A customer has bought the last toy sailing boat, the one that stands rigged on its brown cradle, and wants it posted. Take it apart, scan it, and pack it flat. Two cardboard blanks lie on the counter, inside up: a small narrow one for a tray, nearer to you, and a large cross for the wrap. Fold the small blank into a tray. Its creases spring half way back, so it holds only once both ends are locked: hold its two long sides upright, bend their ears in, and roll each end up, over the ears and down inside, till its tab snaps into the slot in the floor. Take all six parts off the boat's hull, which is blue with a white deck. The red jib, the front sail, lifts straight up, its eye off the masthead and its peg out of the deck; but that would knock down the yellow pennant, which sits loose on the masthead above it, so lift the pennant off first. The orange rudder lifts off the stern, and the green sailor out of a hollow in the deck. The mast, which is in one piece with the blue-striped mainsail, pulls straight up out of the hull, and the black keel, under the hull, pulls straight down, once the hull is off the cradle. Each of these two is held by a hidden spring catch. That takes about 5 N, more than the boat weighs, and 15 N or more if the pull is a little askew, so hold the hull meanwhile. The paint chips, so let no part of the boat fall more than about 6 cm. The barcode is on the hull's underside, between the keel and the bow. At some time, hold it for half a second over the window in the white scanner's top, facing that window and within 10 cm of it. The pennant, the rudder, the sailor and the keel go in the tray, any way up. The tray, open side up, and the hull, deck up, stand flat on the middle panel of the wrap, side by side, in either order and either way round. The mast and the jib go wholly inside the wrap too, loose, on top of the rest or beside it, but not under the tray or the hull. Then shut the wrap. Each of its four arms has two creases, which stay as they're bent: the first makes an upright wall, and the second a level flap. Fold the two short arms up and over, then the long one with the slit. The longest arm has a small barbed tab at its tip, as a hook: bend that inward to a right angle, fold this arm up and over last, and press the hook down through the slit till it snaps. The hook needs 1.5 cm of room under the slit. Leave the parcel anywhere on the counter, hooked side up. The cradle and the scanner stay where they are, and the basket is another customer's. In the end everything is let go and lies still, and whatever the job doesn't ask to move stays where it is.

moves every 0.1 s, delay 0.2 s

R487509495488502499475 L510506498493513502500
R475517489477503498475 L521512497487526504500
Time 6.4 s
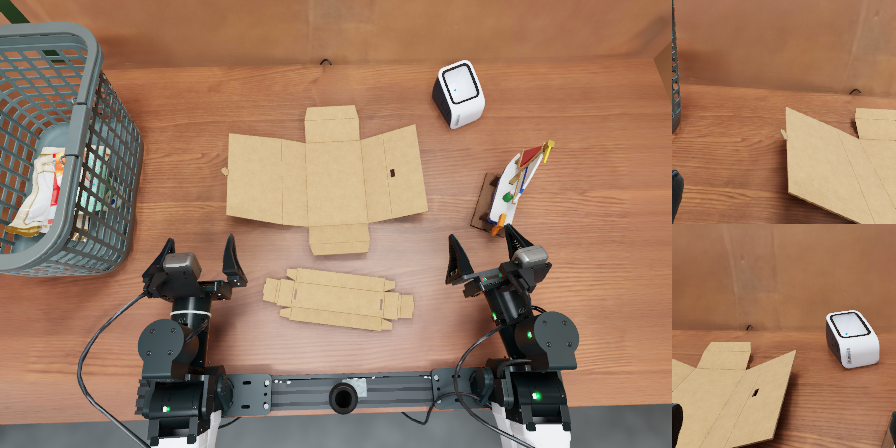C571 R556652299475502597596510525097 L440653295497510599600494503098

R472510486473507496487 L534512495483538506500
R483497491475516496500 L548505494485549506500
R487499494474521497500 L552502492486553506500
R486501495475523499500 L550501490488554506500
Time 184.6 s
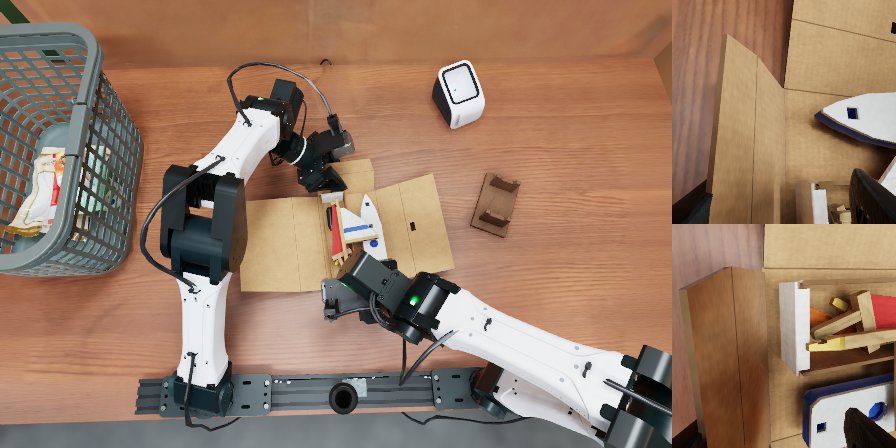C571 R511685281480593531491466594054 L501686338571569485510470405054

R493495522508498501500 L510471486495500497500
R496495516506498500500 L510472491498500497500
R498495512505499499500 L509474495
R499494510505499499500 L509475498502500498500
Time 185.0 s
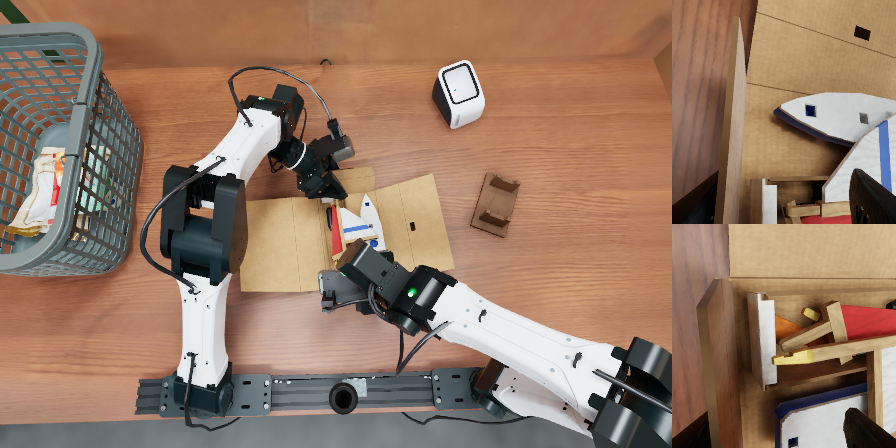C571 R510685286477591535490462592054 L501684332571567477510458410054

R499494510505500499500 L509475498503500498500
R500494510504500499500 L509475499503500498500
R500494510504500500500 L509475499503500498500
R499494509504500500500 L509476499503500498500
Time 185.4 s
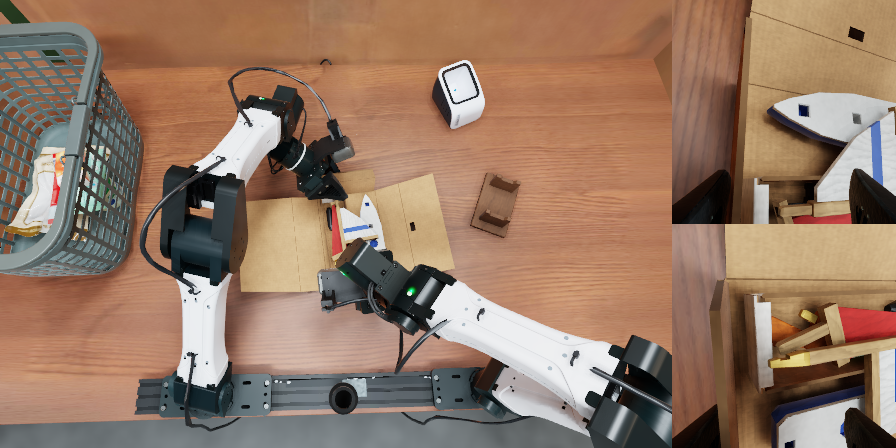C571 R509685287477591535490462592054 L501684331571566476510456411054

R499494508504500500500 L506480501504500498500
R499495505 L503489502
R498496503 L499499502
R498496502 L497505502
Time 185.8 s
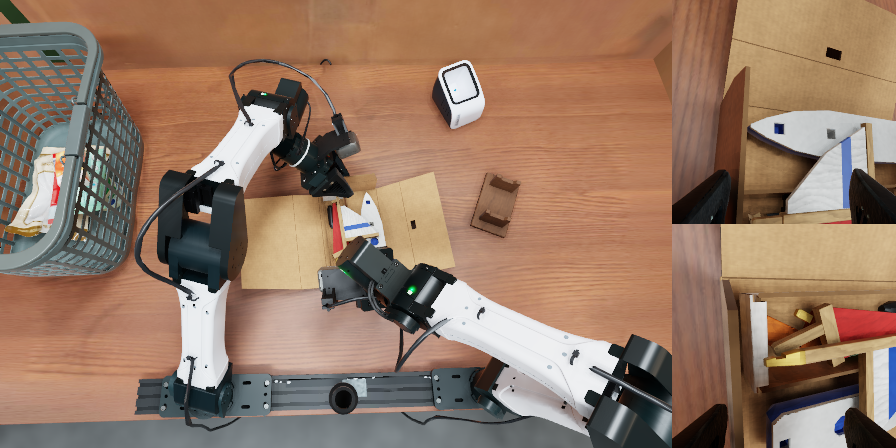C571 R510685289478590538489459591054 L504677330573565477509458410054

R498496502 L497506501
R498496502 L498506501
R498497501 L498506501
R498498500 L497506500
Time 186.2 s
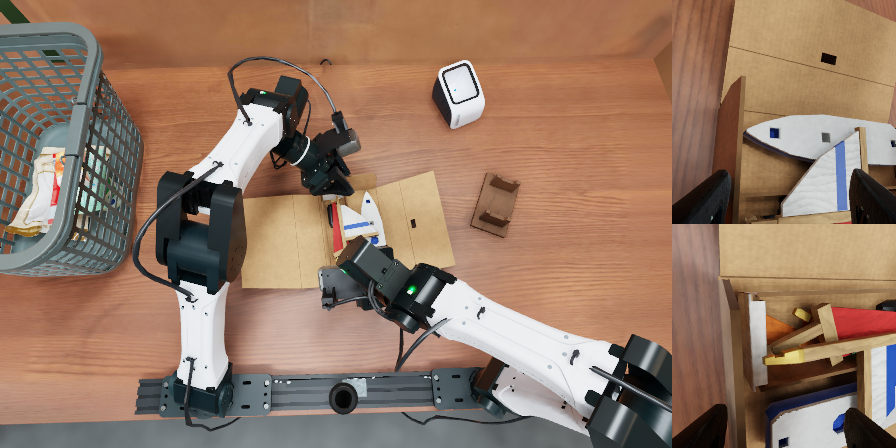C571 R510685289478590539489458590054 L504676330573565478509458410054

R498498500 L497506500
R498498500 L498506500
R498498500 L498505500
L499505500
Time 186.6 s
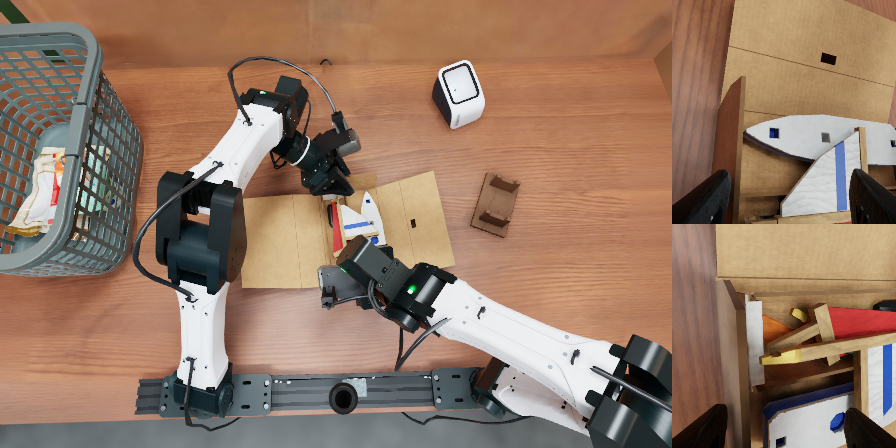C571 R510684289478589539489458590054 L504676330573565478509458410054

L499505500
L499505500
L499505496
L500504492499499500500
